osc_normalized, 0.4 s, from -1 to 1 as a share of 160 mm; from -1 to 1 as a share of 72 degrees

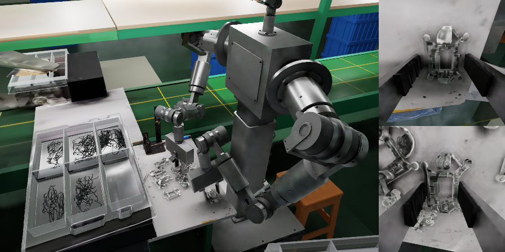R 296 -53 16, 0 0 -100, 34 -94 0, 39. L 218 162 23, -19 2 -98, -98 -9 19, 56. Camera 608 947 985, -28 -78 -56, -94 34 0

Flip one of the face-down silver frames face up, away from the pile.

[-0.002, 0.015, 0.137, 0.008, -0.005, -0.008, 0.46, 0.014, -0.002, 0.134, -0.001, 0.002, 0.001, -0.16]
